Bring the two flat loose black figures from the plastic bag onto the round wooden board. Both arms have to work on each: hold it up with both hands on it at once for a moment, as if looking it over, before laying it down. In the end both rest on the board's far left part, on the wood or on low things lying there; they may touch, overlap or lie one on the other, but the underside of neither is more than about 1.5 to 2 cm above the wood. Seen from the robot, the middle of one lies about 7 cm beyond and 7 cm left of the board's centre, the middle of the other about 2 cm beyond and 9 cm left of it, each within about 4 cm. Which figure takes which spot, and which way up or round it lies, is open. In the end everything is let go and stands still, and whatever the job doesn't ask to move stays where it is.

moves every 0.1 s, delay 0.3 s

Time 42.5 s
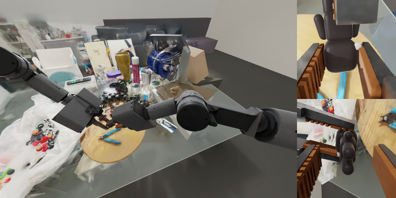C542 R463586310416553510554583516028 L459589311563577492488500401021 E500542

R500500500500500500494
R500500500500500500494
R500500500500500500504
hold
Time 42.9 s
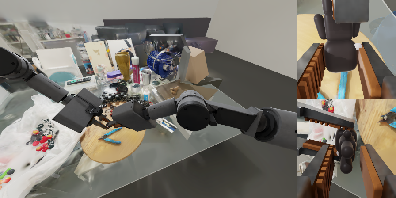C542 R463586310416553509554583515018 L459589311564577493488500401021 E500542

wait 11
R500500500500500500519
R500500500500500500519
R500500500500500500506
hold
hold
hold
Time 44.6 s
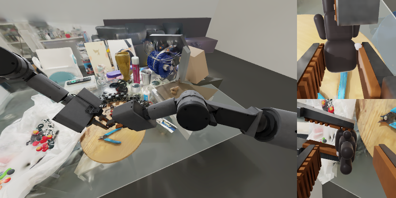C542 R463586310416553510554583516036 L459589311564577492488500401021 E500542

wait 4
R509495500
R527483498
R541474497
R535478497
R516490499
R504498500
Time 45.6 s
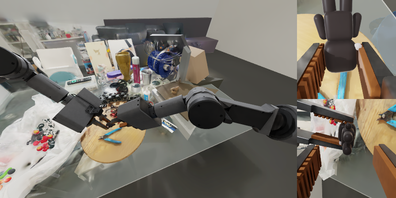C542 R470581309415553509553583517036 L459589311564577492488500401021 E500542

hold
hold
hold
L499502501499499501490
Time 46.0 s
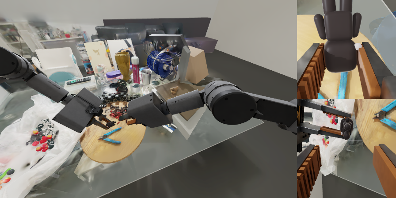C542 R479576306416553510554583516036 L462587309564577492487500401021 E500542

L495507504497496503490
L490513507495492507490
L485520510494488510490
L481524512493485512490
L477526514492481514490
L475527515492479515490
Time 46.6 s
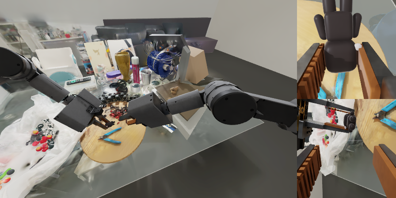C542 R479576306416553510554583516036 L459591311558581494497494400020 E500542

L473527516494478515490
L471525517495476516490
L470523517496476515490
L472520515497477514490
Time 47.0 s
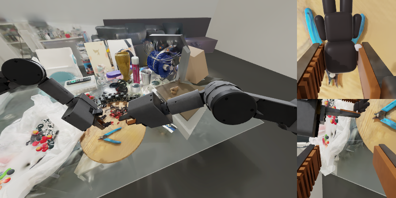C542 R479576306416553510554583516036 L449602317542591499529486405020 E500542

L473516513499478513490
L477512512500480511490
L481509510500483508490
L486507508501488506490
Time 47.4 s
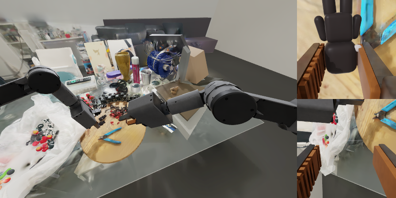C542 R479576306416553510554583516036 L436611324520598505564491423020 E500542

L492504504501493504490
L497501501
hold
hold
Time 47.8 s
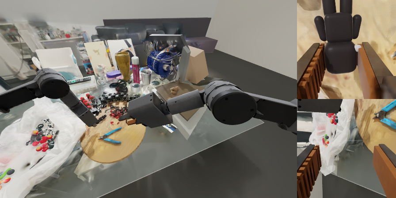C542 R479576306416553510554583516036 L429615328507599509580499440020 E500542

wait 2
L500503501501501499490
L501506501502501498490
L500508501502500498490
L500508501502500498490
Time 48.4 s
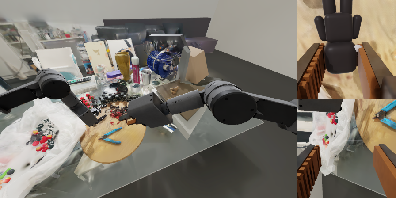C542 R479576306416553510554583516036 L429615329507599509580500441020 E500542

L500509500
L500511500
L500511500
L500509500
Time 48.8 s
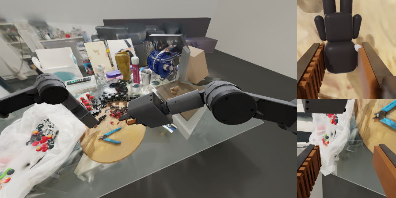C542 R479576306416553510554583516036 L429618329509599512580500440020 E500542

L500506500
L500505500
L500504500
L500503500
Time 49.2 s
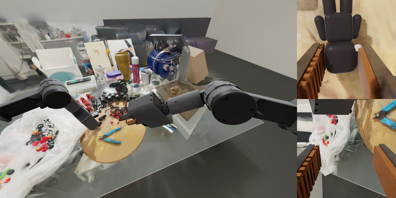C542 R479576306416553510554583516036 L429622329510599512580500440020 E500542

hold
hold
L500500500500500500514
L500500500500500500512
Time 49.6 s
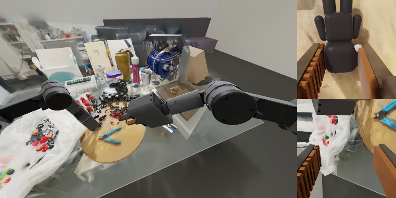C542 R479576306416553510554583516036 L429624329510599512580500440020 E500542

hold
hold
hold
hold
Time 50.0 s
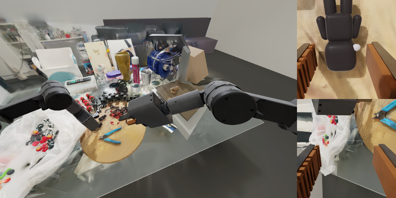C542 R479576306416553510554583516036 L429624329510599512580500440032 E500542

L500496500
L500491500
L500488500
L500487500
L500486500500500500536
L500486500500500500536
L500486500500500500512
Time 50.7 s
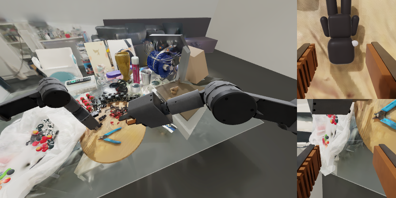C542 R479576306416553510554583516036 L429620329510599512580500440032 E500542

L500486500
L500486500
L500486500
L500486500
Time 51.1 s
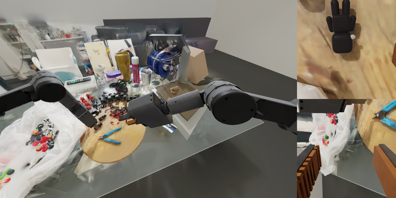C542 R479576306416553510554583516036 L429615329510599512580500440068 E500542

L500486500
L500485500
L500485500
L501492500
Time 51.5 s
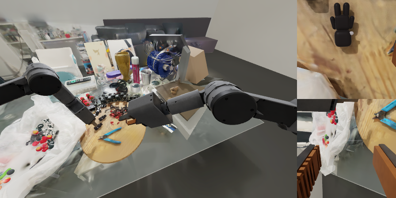C542 R479576306416553510554583516036 L429609329510599512580499440068 E500542

L501498500
hold
hold
hold
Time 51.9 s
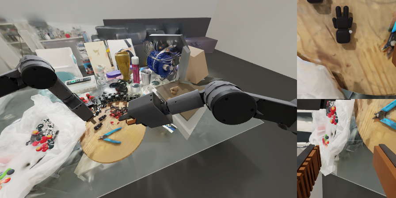C542 R479576306416553510554583516036 L429604329510599512580500440068 E500542

hold
hold
hold
hold
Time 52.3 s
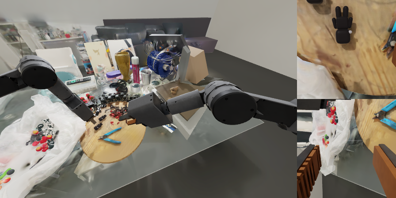C542 R479576306416553510554583516036 L429604329510599512580500440068 E500542

hold
hold
hold
hold
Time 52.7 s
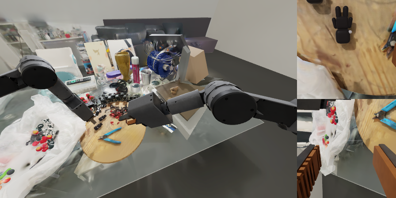C542 R479576306416553510554583516036 L429604329510599512580500440068 E500542

hold
hold
hold
hold
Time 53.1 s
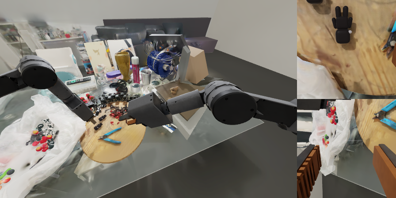C542 R479576306416553510554583516036 L429604329510599512580500440068 E500542

done
